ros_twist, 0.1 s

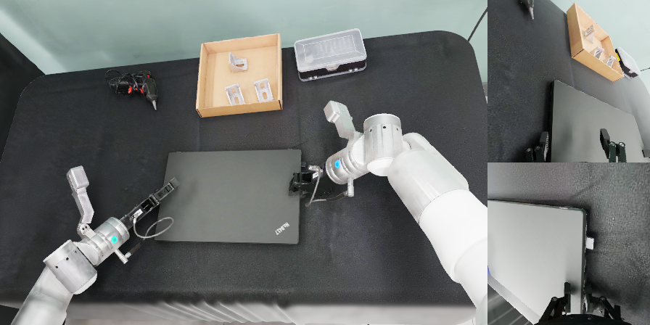R 480 -138 20, 3 63 -78, -4 -78 -63, 17. L 491 151 40, 78 -45 -44, -2 -72 70, 70. Camera 136 -222 873, 43 21 -88, 4 -98 -21

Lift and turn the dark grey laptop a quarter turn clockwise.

right_twist: {linear: {x: 0.007, y: -0.002, z: 0.019}, angular: {x: -0.03, y: 0.03, z: -0.01}}
right_gripper: {position: 0.009}
left_twist: {linear: {x: 0.010, y: -0.001, z: 0.023}, angular: {x: 0.00, y: 0.00, z: 0.00}}
left_gripper: {position: 0.070}
